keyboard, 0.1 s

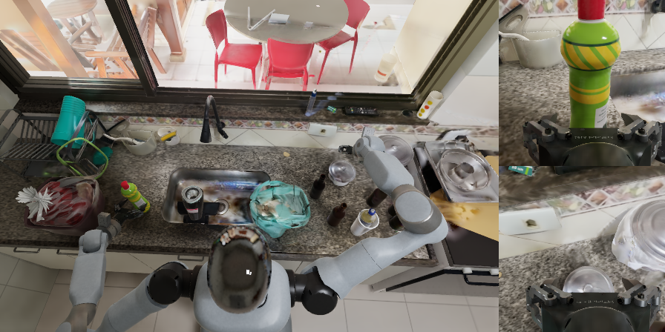R 484 1050 732, 16 85 50, 95 0 -30, 101. L -563 1195 551, 20 50 84, 97 0 -23, 101. Camera 1287, -1 85 53, 100 1 0

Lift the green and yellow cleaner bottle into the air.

L> w1
